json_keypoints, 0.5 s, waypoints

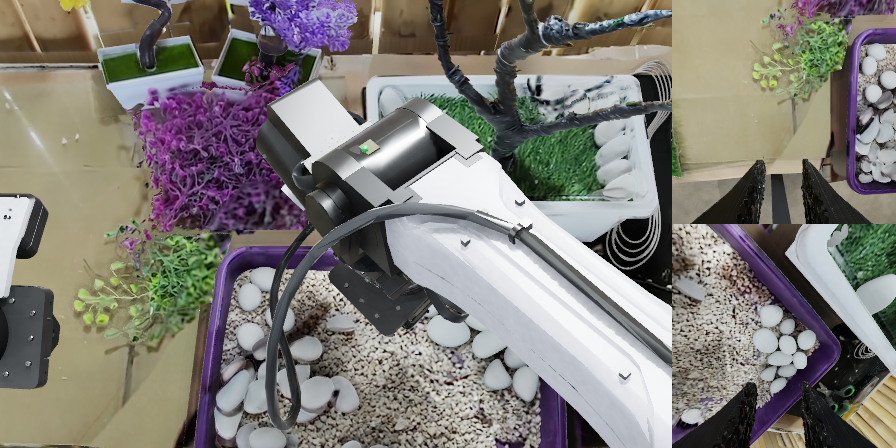R 311 -66 140, 24 -26 -94, 63 -69 35, 31. L 251 234 169, 36 -12 -93, -8 -99 10, 26. Camera 36 6 762, 46 0 -89, 0 -100 0
{"right": {"points": [282.8, -35.3, 252.3, 295.2, -48.8, 131.0, 327.3, -84.1, 149.0]}, "left": {"points": [208.5, 248.5, 280.4, 249.4, 211.3, 171.5, 253.1, 256.6, 167.0]}}

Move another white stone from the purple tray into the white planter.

{"right": {"points": [192.7, -109.4, 204.6, 246.3, -92.0, 95.7, 243.8, -142.8, 98.2]}, "left": {"points": [208.5, 248.6, 280.5, 249.4, 211.1, 171.6, 253.1, 256.7, 167.0]}}
